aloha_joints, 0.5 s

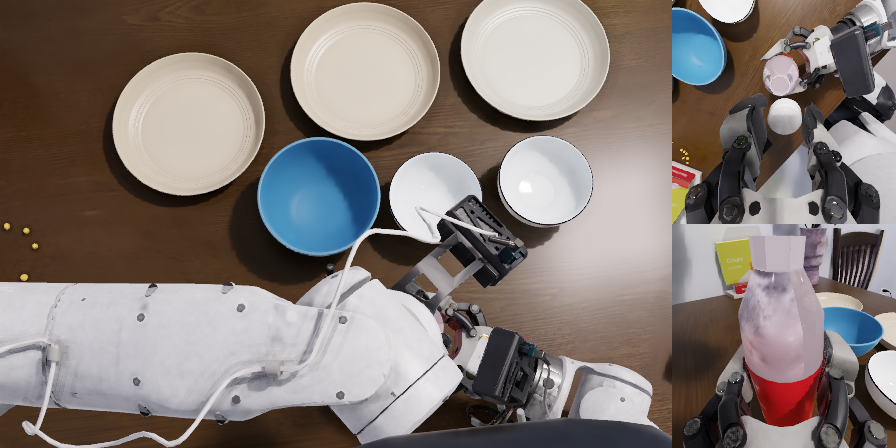R joints -103 -59 71 -97 -87 -35 -33, 305 -59 138, 50 86 11, 87 -50 0, 63. L joints 1 -74 -9 -118 13 44 -83, 281 -61 279, 17 -25 -95, -82 -58 1, 32. Camera 191 25 1045, 25 -3 -97, -12 -99 0
[0.014, -1.284, -0.153, -2.056, 0.232, 0.762, -1.450, 0.27, -1.796, -1.037, 1.238, -1.693, -1.515, -0.603, -0.574, 0.53]

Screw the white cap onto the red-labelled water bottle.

[0.012, -1.297, -0.095, -2.011, 0.202, 0.745, -1.369, 0.00, -1.796, -1.037, 1.238, -1.693, -1.515, -0.603, -0.574, 0.19]
